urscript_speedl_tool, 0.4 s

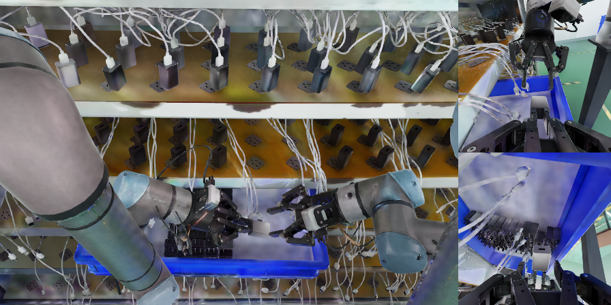R 111 701 476, -80 59 14, 2 25 -97, 51. L 42 713 474, 79 60 13, 1 19 -98, 15. Camera 661, 1 70 71, 100 -1 0

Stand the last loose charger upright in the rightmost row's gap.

speedl(in_tool([-0.024, -0.010, -0.050, 0.00, 0.00, 0.00]), a=5) # right
rq_move(104) # right
speedl(in_tool([-0.019, 0.000, 0.022, -0.13, -0.32, 0.62]), a=5) # left
rq_move(255) # left
